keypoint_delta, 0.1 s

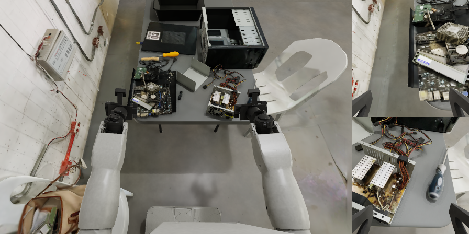R 337 698 443, 6 58 81, 99 -14 3, 89. L -243 699 442, -9 59 80, 99 16 0, 89. Base. Head 0 62. Camera 855, 0 88 48, 100 0 0

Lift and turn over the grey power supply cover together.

R500500500 L500500500 B510500500
